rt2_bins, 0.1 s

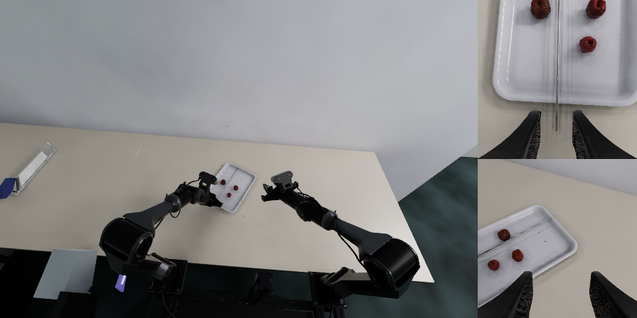R 340 -76 177, 71 47 -53, 51 -86 -7, 46. L 296 183 99, 40 -18 -90, -38 -92 2, 27. Camera -116 30 919, 62 4 -79, 7 -100 1

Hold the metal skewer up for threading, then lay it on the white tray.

0 130 143 115 125 129 134 140 129 128 123 130 132 127 189
